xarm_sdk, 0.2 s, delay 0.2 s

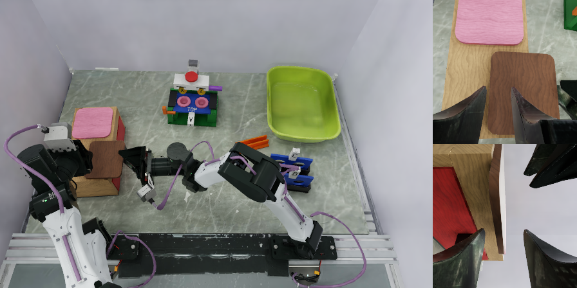R 245 255 138, -6 100 0, 0 0 100, 46. L 230 357 189, 90 1 -43, 6 -99 10, 31. Camera -178 0 946, 51 -3 -86, -1 -100 4
right.set_servo_cartesian([244.5, 254.8, 137.9, 90.0, 0.2, -176.4])
right.set_gripper_position(436)
left.set_servo_cartesian([230.2, 356.9, 188.5, 167.0, -63.9, 15.4])
left.set_gripper_position(292)

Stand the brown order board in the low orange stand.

right.set_servo_cartesian([243.0, 269.4, 134.9, 90.3, 0.0, -177.6])
right.set_gripper_position(435)
left.set_servo_cartesian([215.8, 353.0, 211.4, 174.5, -68.7, 7.4])
left.set_gripper_position(285)
